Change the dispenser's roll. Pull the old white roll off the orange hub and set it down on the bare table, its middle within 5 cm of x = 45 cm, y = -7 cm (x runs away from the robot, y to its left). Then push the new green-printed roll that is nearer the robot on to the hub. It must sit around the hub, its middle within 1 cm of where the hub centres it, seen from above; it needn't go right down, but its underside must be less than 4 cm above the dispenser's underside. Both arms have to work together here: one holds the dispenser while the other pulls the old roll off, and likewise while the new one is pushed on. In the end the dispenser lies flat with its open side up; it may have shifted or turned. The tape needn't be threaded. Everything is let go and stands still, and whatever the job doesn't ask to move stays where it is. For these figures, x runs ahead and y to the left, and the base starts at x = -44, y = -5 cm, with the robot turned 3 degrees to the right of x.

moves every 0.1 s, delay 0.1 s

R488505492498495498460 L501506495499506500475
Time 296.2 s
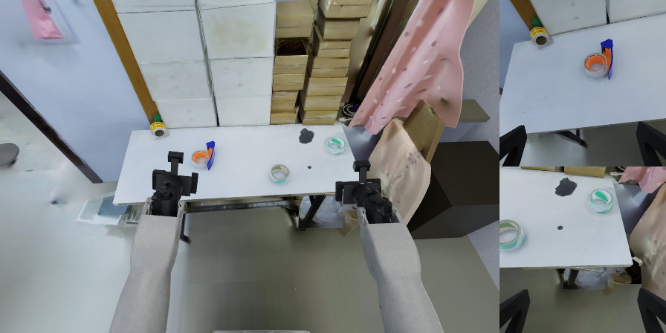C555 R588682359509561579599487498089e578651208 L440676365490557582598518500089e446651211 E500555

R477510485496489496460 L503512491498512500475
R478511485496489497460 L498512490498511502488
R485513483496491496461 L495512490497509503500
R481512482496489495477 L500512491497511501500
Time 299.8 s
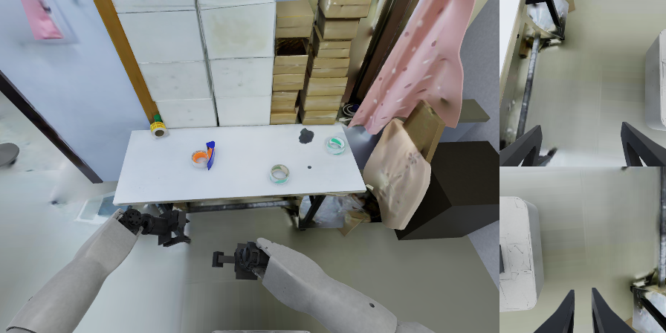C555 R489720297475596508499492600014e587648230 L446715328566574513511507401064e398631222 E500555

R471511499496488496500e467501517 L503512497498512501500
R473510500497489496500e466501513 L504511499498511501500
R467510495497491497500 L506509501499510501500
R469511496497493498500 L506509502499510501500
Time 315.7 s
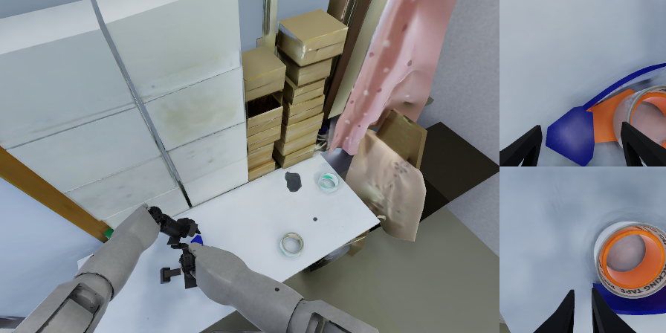C555 R451734296481598496478500598014e546643242 L450739328564575485478499403064e418634249 E500555

R491497506501500501500 L504506505
R495498506e499497509 L501504504e506500507
R494498505 L500505505500501501500
R496497507 L500505504
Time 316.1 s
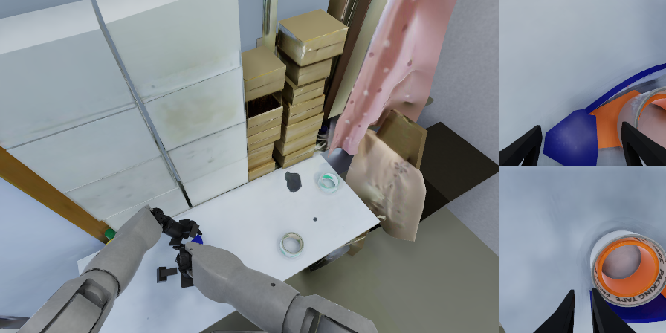C555 R448733296480598496478500598014e544642245 L451741329564575484477499403064e421634251 E500555

R498498505e499497507 L502501506e505499506
R498501504 L502501504
R500504505 L500504502
R501506505 L500506503
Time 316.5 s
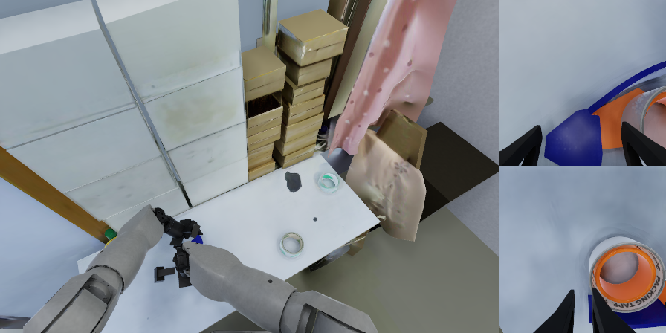C555 R447734296480598496478500598014e543641246 L451743329563576484477499403064e423634253 E500555

R499502503e498497506 L500503503e505499506
R497501504 L502502504
R500499507e500497510 L501501504e503499504
R500502505 L501502504
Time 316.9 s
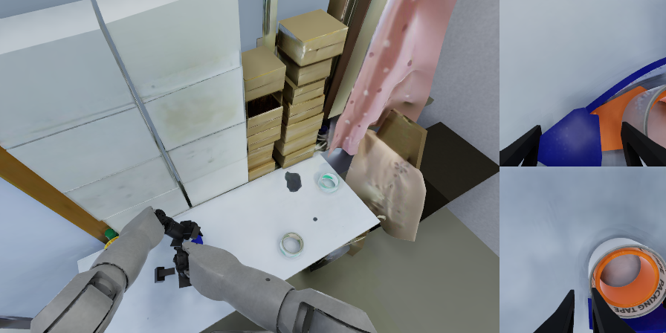C555 R446735297480598496478499598014e542640248 L451745329563576484477499403064e425634255 E500555

R501502505 L500502503
R502502504 L500501503
R500500503 L500499503
R499498503 L501498504
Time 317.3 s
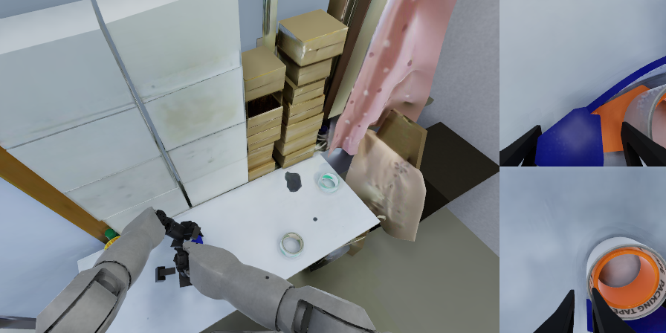C555 R446737297480598496478500598014e542640248 L451746329563576484477499403064e426634256 E500555

R500498503 L500498504
R500499503 L500498504
R501499503 L500498503
R501499503
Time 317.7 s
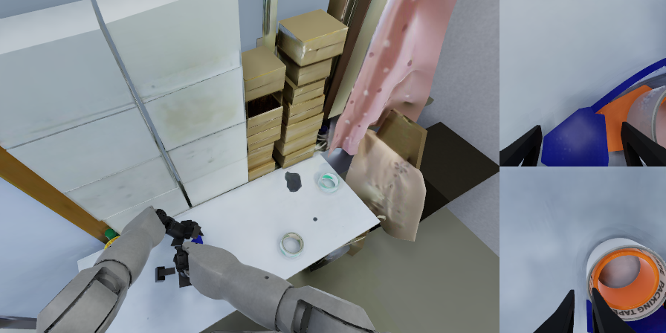C555 R446736297480598496478500598014e541640249 L451746330563576484477499403064e426634257 E500555

R501499503
hold
hold
hold
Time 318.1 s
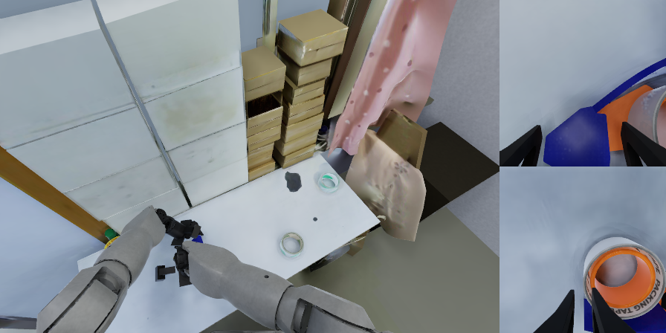C555 R446736298481598496478499598014e541639249 L451746330563576484477499403064e426633257 E500555

hold
Re501499503 L500500499500500500471e499500499
R501506501 L500500501500500500471
R501505502e500497506 L500500501500500500484e502500502
R503509500 L502500504500500500493
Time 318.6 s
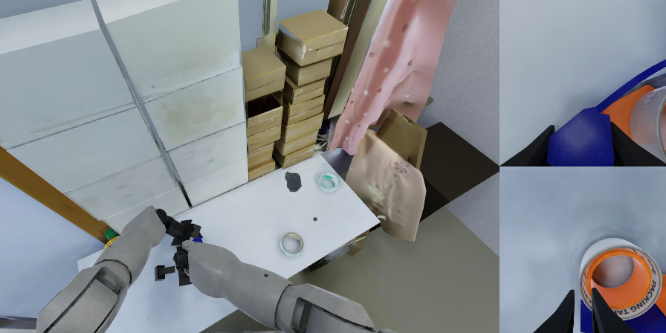C555 R446738298480598497478499598014e541639250 L451746330563576484477499403043e427633257 E500555

R503505501 L502500504500500500493
R502503500e500498504 L502500503500500500493e501499502
R500505500 L501500501
R500504502e498497506 L499500501e499500499
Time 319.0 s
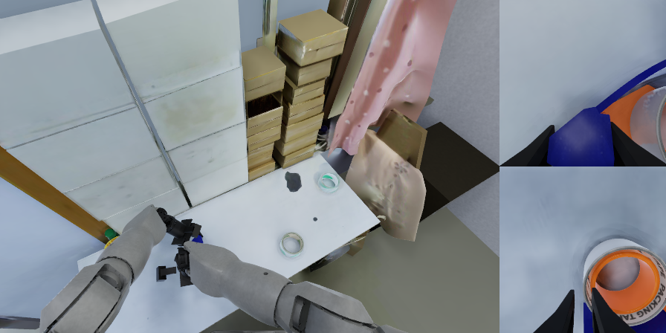C555 R446739298480598496478499598014e541638251 L452746331563576483476499403043e427633258 E500555

R502507500
R501504500e499497506 Le499500498
R501503500e501497508 Le499500498
R501503501500500499500
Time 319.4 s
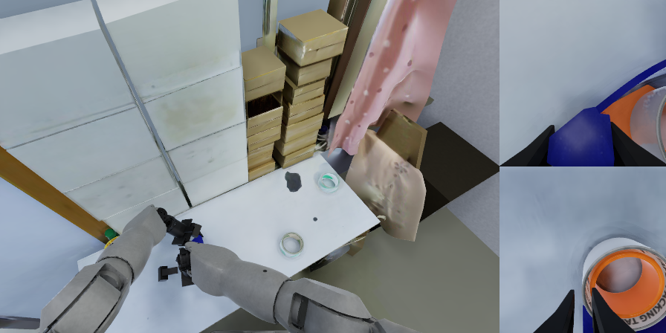C555 R447741298480598496478499598014e541638253 L452746331564575484476499403043e427633258 E500555

R501502504
R502503501e500498504 Le499500498
R499503499
R499502500e498498504 Le498500498
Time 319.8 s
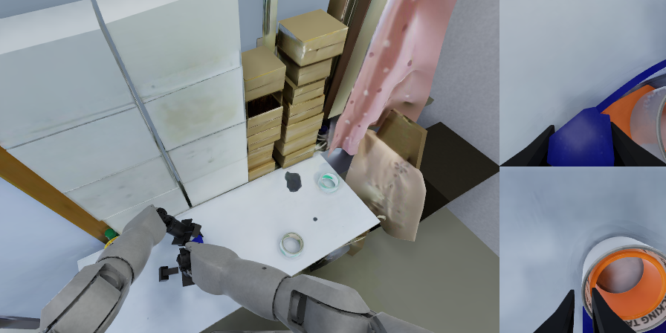C555 R447742298481598496478500598014e541637255 L452746331564575484476499403043e427633258 E500555

Re500497506 Le499500498
R499503501
R500502503e498497505 Le499501498
Re500497506 Le498501498
